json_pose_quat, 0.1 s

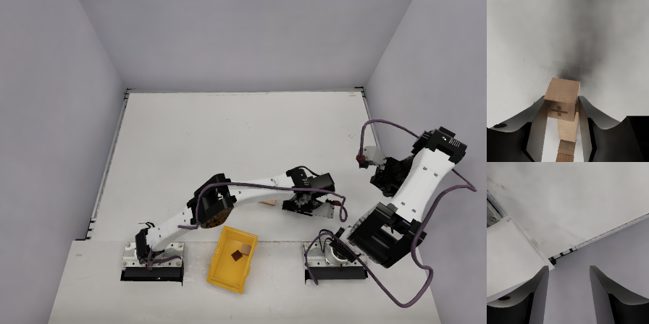R 159 -440 214, 18 18 -97, 90 -42 9, 44. L 180 -164 43, 16 -16 -97, -95 26 -20, 33. Camera -164 -6 964, 48 1 -88, 0 -100 -1
{"right": {"position": [0.159, -0.440, 0.214], "rotation": [0.026, -0.833, -0.539, -0.126], "gripper": 0.044}, "left": {"position": [0.180, -0.164, 0.043], "rotation": [0.018, -0.599, 0.793, -0.112], "gripper": 0.033}}

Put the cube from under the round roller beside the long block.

{"right": {"position": [0.159, -0.440, 0.215]}, "left": {"position": [0.179, -0.161, 0.030], "rotation": [0.030, -0.599, 0.793, -0.109], "gripper": 0.018}}
